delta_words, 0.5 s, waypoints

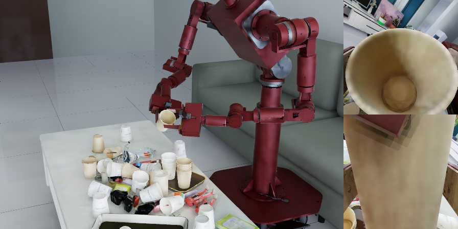R -30 632 1645, -1 34 -94, -95 -31 -10, 64. L -14 610 1623, -98 2 19, 14 -61 78, 71. Camera 955, 0 34 94, 100 0 0

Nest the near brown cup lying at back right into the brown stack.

R right 1 tipaway 0 open 10 L right 0 tipaway 0 close 1
